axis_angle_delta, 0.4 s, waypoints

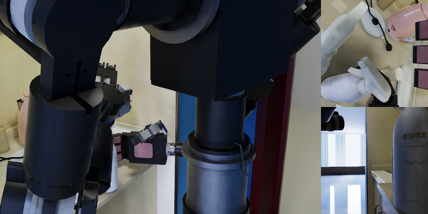R 469 -81 128, 26 61 75, 37 66 -66, 100, tips -33 87 166, 24 194 215, 20 221 190, 20 239 159. L 470 -7 288, -3 -91 -42, -100 4 -2, 61, tips -25 -97 158, -22 -159 171, -29 -182 148, -28 -201 120. Base. Camera -515 818 757, 64 -69 -34, -74 -68 0

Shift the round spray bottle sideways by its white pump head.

right position: 0.1 0.5 -0.2; rotation: -0.26 0.07 0.96 1.1; gripper: 10.0; thumb: -0.1 0.0 -0.1; index: 0.1 0.1 0.0; middle: 0.1 0.0 0.0; ring: 0.1 0.0 0.0
left position: 0.5 -0.5 -0.7; rotation: 0.33 0.90 -0.30 1.0; gripper: 6.0; thumb: -0.1 0.0 0.0; index: 0.0 0.0 0.0; middle: 0.0 0.0 0.0; ring: 0.0 -0.1 0.0
base: 0.0 0.0 0.0
